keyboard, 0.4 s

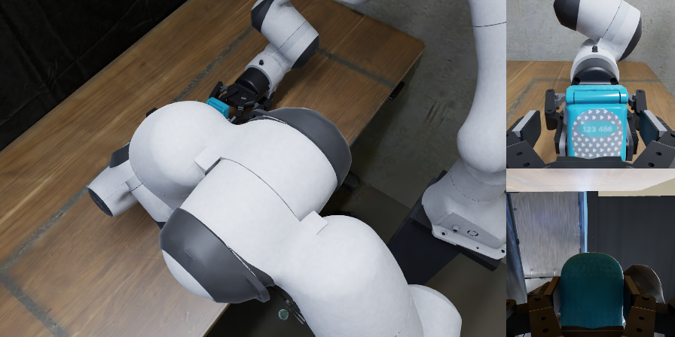R -80 832 636, -59 0 -81, 81 0 -59, 50. L -95 798 625, 57 21 79, 81 -1 -58, 82. Camera 986, 0 86 52, 100 0 0

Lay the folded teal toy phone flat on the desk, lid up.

R> x40 L> r1
